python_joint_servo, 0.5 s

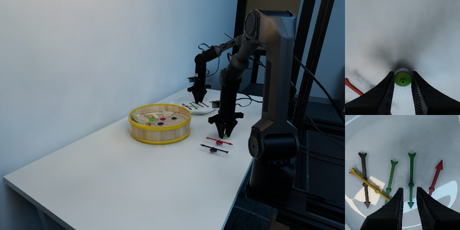R joints 9 122 -88 -1 60 39, 410 -227 33, 1 0 -100, -49 -87 -1, 20. L joints -52 103 -53 -3 43 -11, 178 58 18, 0 1 -100, -63 -77 0, 23. Camera -8 784 399, 46 -80 -38, -87 -50 0
right.servo_j([0.163, 2.125, -1.533, -0.018, 1.042, 0.683])
right.gripper.move(0.020)
left.servo_j([-0.906, 1.801, -0.931, -0.052, 0.748, -0.200])
left.gripper.move(0.023)

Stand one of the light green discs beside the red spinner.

right.servo_j([0.162, 2.126, -1.534, -0.016, 1.048, 0.681])
right.gripper.move(0.021)
left.servo_j([-0.912, 1.807, -0.928, -0.056, 0.745, -0.205])
left.gripper.move(0.021)
